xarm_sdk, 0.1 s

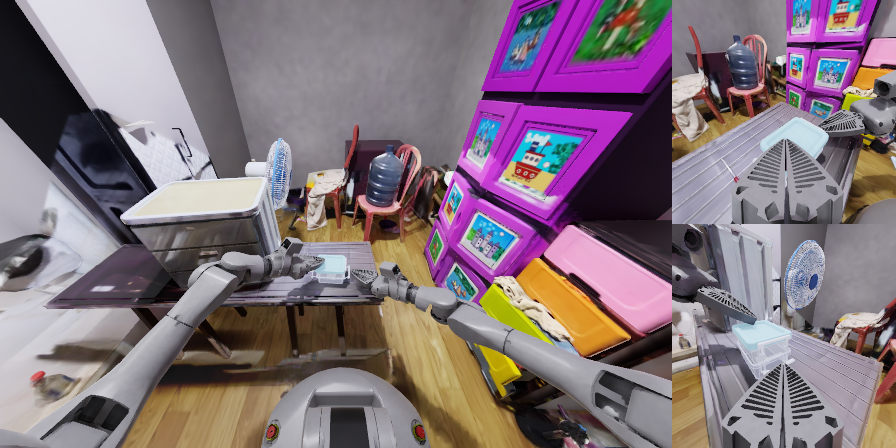R 561 -42 40, 62 72 -32, 76 -66 0, 0. L 570 87 100, 57 -64 -52, -75 -67 -1, 0. Base. Camera 46 27 658, 81 0 -58, 0 -100 -1
right.set_servo_cartesian([561.3, -42.2, 40.2, 179.4, -71.5, 49.6])
right.set_gripper_position(0)
left.set_servo_cartesian([569.6, 86.5, 100.0, -179.0, -58.9, -49.1])
left.set_gripper_position(0)
base.move(0.0, 0.0, 0.0)

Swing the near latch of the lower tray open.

right.set_servo_cartesian([559.8, -43.3, 39.6, 179.0, -71.2, 50.2])
left.set_servo_cartesian([567.3, 86.3, 96.9, -180.2, -58.5, -48.3])
